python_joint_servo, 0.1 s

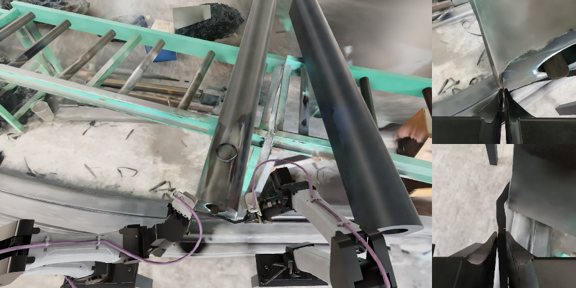R joints 11 71 32 -49 -54 -87, 142 -163 745, -13 80 -58, 99 16 -1, 10. L joints -78 71 27 15 -42 -19, 168 23 796, 79 -50 -37, -54 -84 -2, 1. Camera -86 -31 1563, 55 -3 -83, -2 -100 3
right.servo_j([0.186, 1.242, 0.553, -0.851, -0.946, -1.526])
right.gripper.move(0.010)
left.servo_j([-1.366, 1.233, 0.463, 0.255, -0.729, -0.338])
left.gripper.move(0.001)

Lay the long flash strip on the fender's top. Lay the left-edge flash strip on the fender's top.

right.servo_j([0.297, 1.101, 0.458, -0.751, -0.941, -1.330])
right.gripper.move(0.000)
left.servo_j([-1.424, 1.148, 0.443, 0.174, -0.783, -0.383])
left.gripper.move(0.000)
